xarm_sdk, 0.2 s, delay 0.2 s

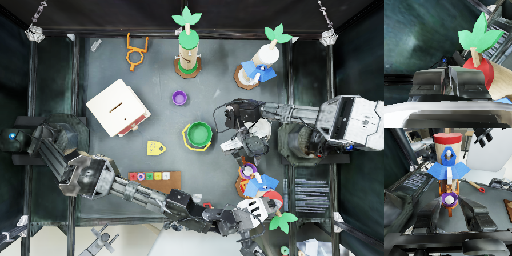R -85 -226 127, -88 -32 -36, -34 94 0, 40. L -174 -254 275, 2 -94 -34, -50 29 -82, 0. Camera 2 -3 852, 6 -3 -100, 0 -100 3
right.set_servo_cartesian([-84.9, -226.3, 127.2, -179.8, -69.1, -160.4])
right.set_gripper_position(485)
left.set_servo_cartesian([-173.8, -253.9, 274.8, -112.8, -27.4, -167.8])
left.set_gripper_position(0)

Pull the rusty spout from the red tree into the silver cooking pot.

right.set_servo_cartesian([-88.4, -226.3, 132.4, -180.4, -70.0, -159.9])
right.set_gripper_position(487)
left.set_servo_cartesian([-170.4, -251.9, 287.0, -112.0, -28.3, -167.7])
